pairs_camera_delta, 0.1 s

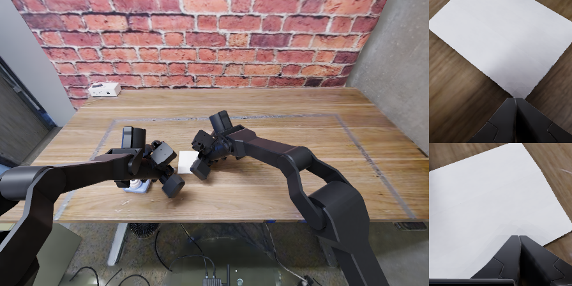R -56 55 684, -60 27 75, 41 -70 58, 0. L -139 93 626, 40 16 90, 69 59 -42, 0. Camera 547, -1 -69 -72

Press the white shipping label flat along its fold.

R: position x=+0 y=+0 z=+0 rotation rx=-0.2 ry=+0.1 rz=-0.1 | L: position x=-6 y=-1 z=-14 rotation rx=+0.3 ry=-0.3 rz=-0.3
